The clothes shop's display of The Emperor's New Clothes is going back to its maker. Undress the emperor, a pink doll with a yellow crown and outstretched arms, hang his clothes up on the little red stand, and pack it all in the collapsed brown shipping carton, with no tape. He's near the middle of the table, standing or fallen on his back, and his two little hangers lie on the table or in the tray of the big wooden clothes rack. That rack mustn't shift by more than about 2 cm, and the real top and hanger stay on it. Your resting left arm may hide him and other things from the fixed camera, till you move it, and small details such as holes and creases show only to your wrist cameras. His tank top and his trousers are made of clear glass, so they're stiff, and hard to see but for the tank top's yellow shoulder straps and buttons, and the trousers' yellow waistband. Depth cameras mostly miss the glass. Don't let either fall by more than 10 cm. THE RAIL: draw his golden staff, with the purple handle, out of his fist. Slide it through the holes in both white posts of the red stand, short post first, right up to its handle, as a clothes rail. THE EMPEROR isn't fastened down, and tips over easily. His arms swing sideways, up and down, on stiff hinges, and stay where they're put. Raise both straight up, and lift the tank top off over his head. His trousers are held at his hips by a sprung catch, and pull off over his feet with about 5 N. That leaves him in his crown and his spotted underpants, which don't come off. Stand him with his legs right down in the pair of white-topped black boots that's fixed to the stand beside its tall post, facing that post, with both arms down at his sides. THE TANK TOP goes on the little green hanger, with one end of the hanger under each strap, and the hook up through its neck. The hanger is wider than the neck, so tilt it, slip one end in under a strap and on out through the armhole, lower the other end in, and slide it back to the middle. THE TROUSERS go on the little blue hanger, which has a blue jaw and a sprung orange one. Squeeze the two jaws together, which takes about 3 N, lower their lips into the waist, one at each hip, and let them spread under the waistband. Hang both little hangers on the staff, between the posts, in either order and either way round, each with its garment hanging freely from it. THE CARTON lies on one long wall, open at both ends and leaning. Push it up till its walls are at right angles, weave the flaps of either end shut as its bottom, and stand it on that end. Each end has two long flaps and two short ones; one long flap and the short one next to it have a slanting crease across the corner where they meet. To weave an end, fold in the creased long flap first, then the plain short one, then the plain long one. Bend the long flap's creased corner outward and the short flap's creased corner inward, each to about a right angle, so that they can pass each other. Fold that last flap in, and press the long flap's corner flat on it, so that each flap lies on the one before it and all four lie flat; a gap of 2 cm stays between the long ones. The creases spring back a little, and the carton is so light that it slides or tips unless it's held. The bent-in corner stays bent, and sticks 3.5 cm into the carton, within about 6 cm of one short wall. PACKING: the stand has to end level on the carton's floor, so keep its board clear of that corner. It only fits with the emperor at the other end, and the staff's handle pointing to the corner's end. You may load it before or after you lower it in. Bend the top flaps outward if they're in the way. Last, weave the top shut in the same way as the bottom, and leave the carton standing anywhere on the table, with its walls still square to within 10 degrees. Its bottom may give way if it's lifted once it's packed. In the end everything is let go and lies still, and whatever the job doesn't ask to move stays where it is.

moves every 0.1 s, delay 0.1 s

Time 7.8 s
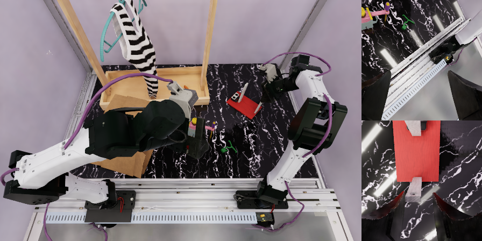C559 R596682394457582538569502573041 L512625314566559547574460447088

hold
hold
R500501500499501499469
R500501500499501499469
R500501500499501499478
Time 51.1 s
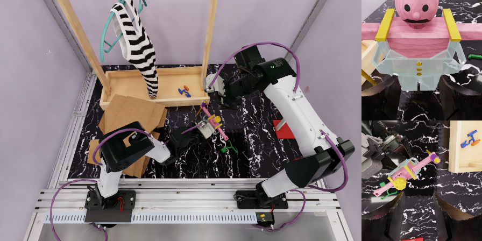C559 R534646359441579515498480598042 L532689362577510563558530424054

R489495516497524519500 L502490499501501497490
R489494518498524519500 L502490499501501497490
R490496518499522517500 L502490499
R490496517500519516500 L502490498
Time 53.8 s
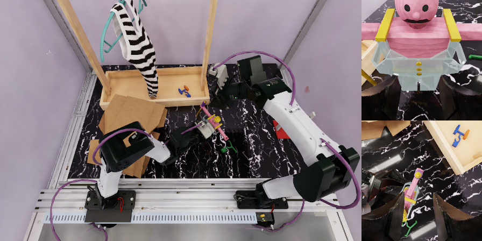C559 R529650367431562537545497589042 L532689362577510563558530424054

L502491499
L502491499
L501492499
L501493499
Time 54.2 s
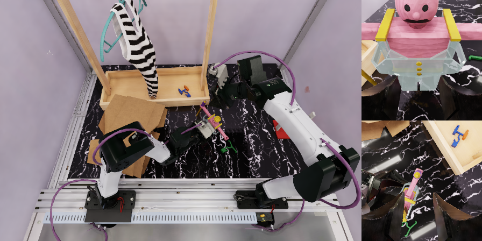C559 R529650367431562538546497589042 L532688362577509563559530425054

L501493499
L501494499
L501494499
L501494499
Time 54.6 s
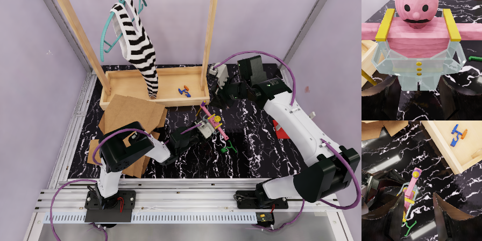C559 R529650367432563538546496588042 L532688362577509563559529425054

L501494499
L501494499
L501494499
L501494499
L501495499
L501497499
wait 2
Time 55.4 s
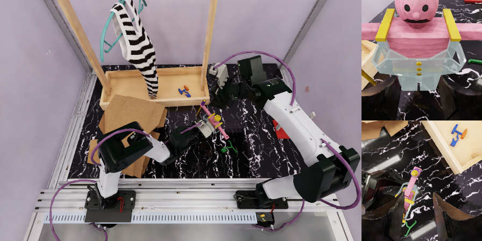C559 R529650367432563538546496588042 L532686362577507563559529425054

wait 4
R497503502
R493506504
R488509507501500500494
R485512508501500500494
R486512508500500500495
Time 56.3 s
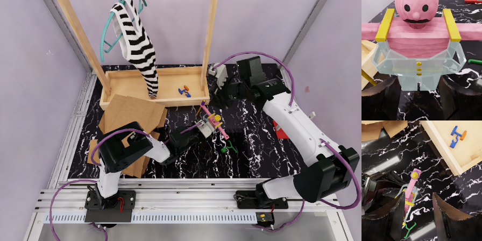C559 R529650368432562539547496588041 L532686362577507563559529425054

R488513509
R489513510
R489514508
R489514507
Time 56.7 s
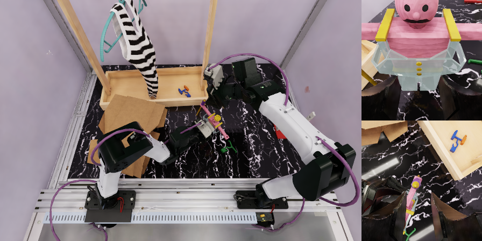C559 R525651369431561540546495588036 L532686362577507563559529425054

R492513506
R492513507
R491513507
R492512506
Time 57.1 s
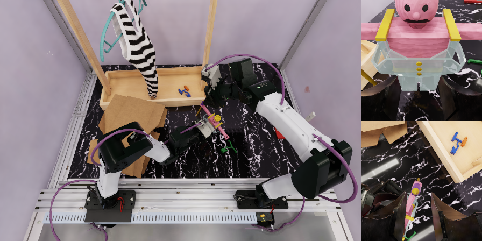C559 R523653370431561540546495588036 L532686362577507563559529425054

R494511504
R496509503
R497508503
R497509503
